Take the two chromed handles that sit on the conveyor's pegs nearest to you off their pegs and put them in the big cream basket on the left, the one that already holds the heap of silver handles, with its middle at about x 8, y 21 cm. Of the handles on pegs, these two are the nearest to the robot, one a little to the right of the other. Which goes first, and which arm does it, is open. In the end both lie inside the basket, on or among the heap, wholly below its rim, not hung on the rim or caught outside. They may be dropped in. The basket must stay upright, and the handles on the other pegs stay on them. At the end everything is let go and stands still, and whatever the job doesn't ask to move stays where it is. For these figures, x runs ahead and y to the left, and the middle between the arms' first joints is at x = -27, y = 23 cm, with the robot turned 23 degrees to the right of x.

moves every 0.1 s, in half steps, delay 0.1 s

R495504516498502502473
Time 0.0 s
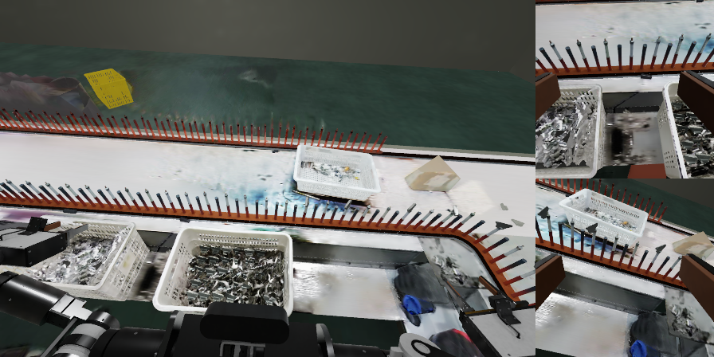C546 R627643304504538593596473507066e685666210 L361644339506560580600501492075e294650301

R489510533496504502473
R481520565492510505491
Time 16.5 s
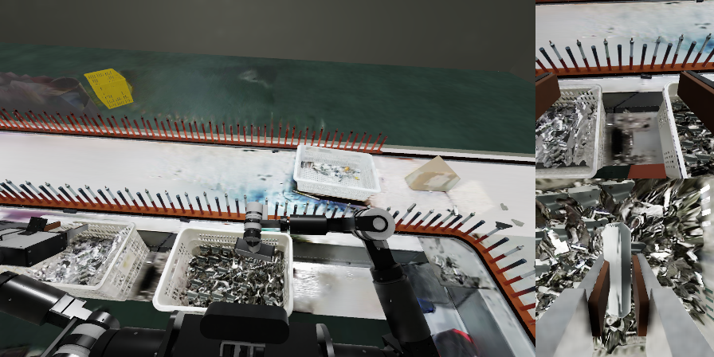C546 R494734354504598521597500478013e572642341 L361644339506560580600501492075e294650301

R500596496
R502576496
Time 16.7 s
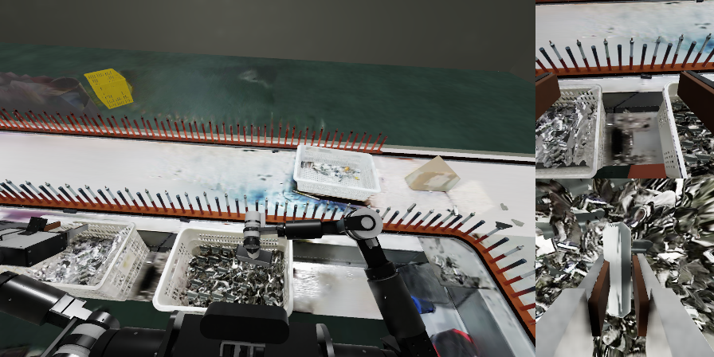C546 R493746354504598520597500478013e570647344 L361644339506560580600501492075e294650301

R502552498
R500532498e501536516
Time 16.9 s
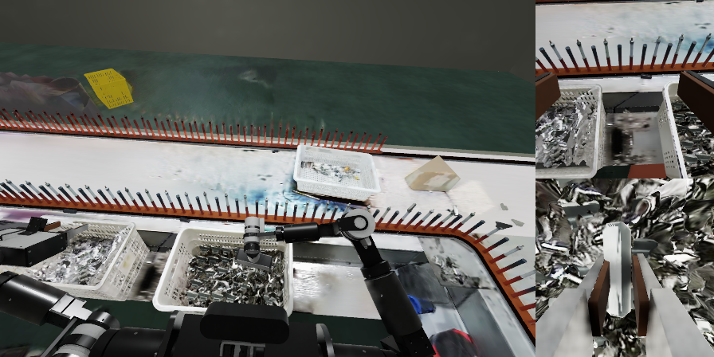C546 R494752354505598520597500478013e569651345 L361644339506560580600501492075e294650301

R500514500e503526512
hold
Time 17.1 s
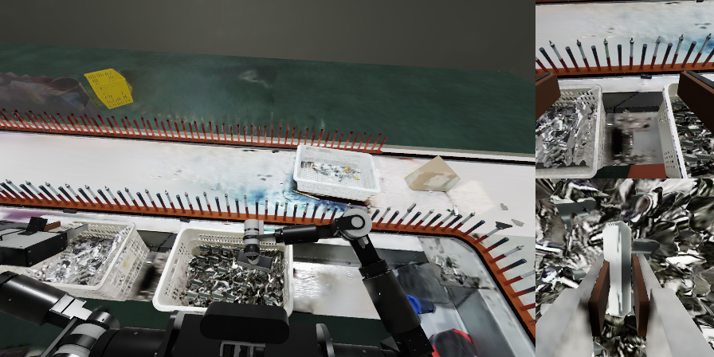C546 R494753354505598520597500478013e569653346 L361644339506560580600501492075e294650301

hold
hold
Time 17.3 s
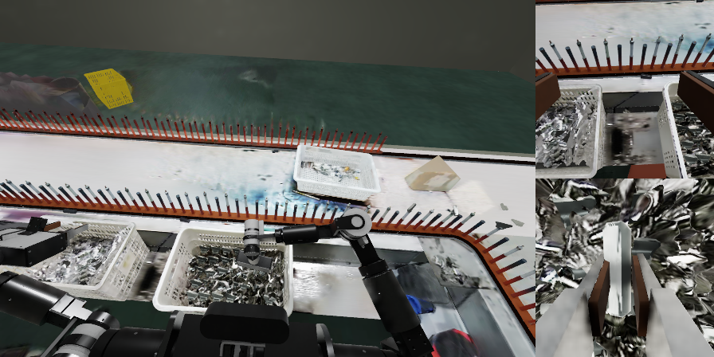C546 R494753354505598520597500478013e569654347 L361644339506560580600501492075e294650301

R500500500500500500536
R500500500500500500536
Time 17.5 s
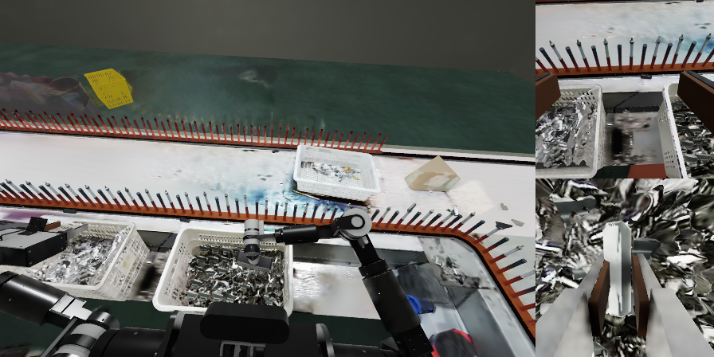C546 R494753354505598520597500478029e569654347 L361644339506560580600501492075e294650301

R500500500500500500519
hold
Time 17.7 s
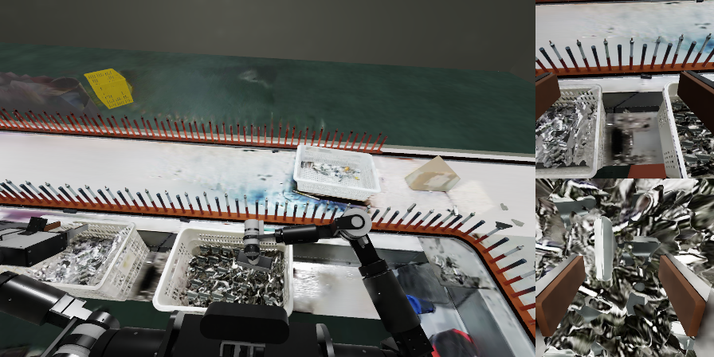C546 R494753354505598520597500478048e569654347 L361644339506560580600501492075e294650301

hold
hold
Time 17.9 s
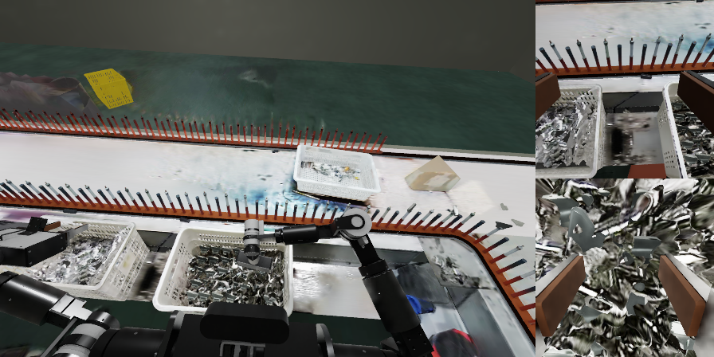C546 R494753354505598520597500478048e569654347 L361644339506560580600501492075e294650301

hold
hold
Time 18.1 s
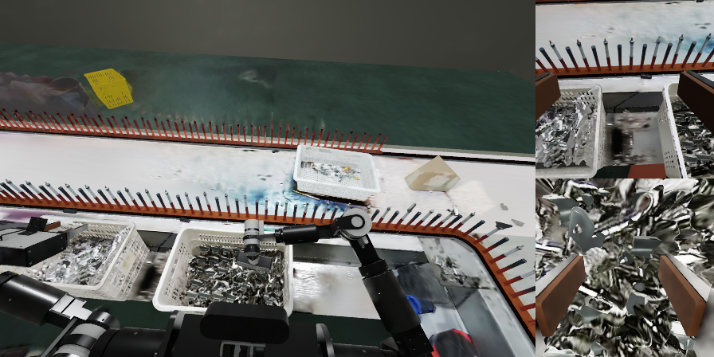C546 R494753354505598520597500478048e569653346 L361644339506560580600501492075e294650301

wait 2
R500484500
R500468500
R500440500
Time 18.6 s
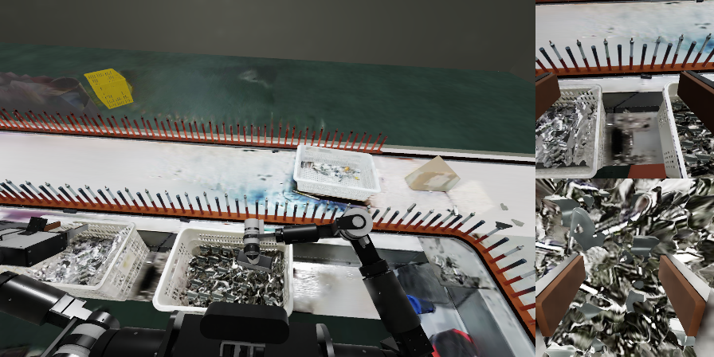C546 R494750354505598520597500478048e570651346 L361644339506560580600501492075e294650301

R500414500
R498396502e515458485
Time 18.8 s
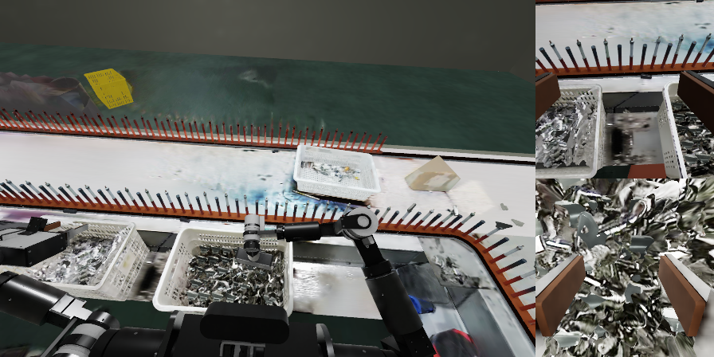C546 R494741354505598520597500478048e571647344 L361644339506560580600501492075e294650301

R498386502e513454481
R498388502
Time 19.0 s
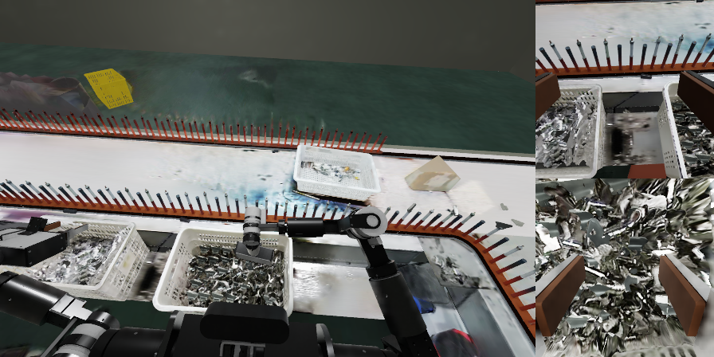C546 R494728354505598520597500478048e573642342 L361644339506560580600501492075e294650301

R498392502
R498412502
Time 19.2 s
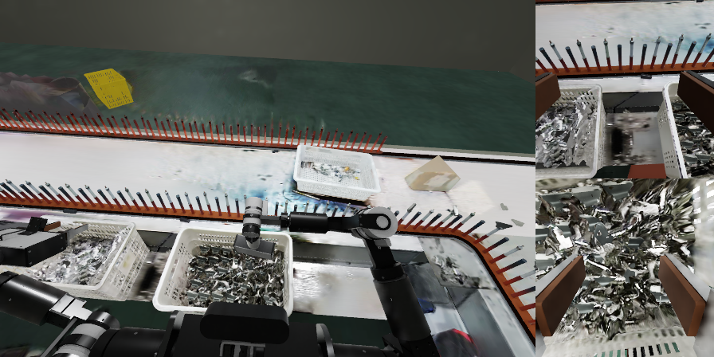C546 R494716354505598520597500478048e573637339 L361644339506560580600501492075e294650301

R498430502
R500452500
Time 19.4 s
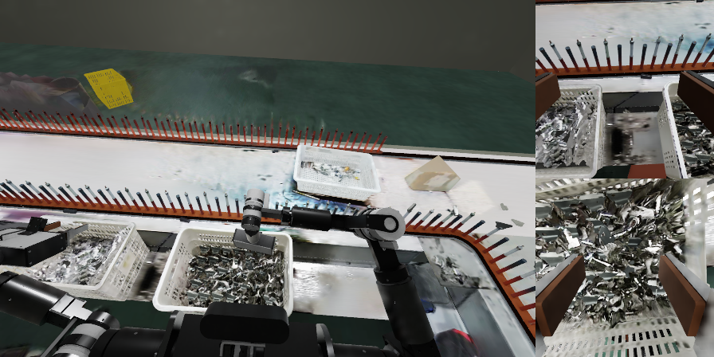C546 R494707354505598520597500478048e574633337 L361644339506560580600501492075e294650301

R500472500
R500488500
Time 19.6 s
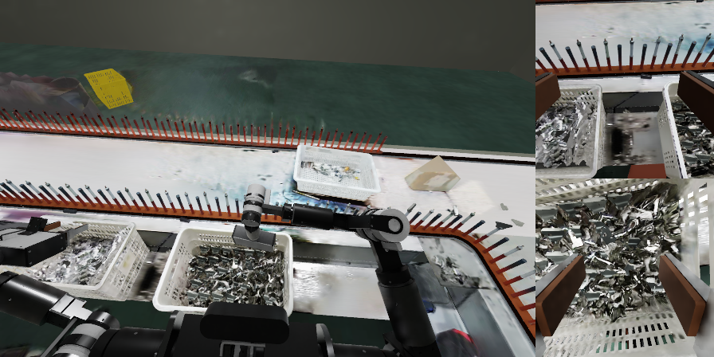C546 R494705354505598520597500478048e574633336 L361644339506560580600501492075e294650301

hold
hold
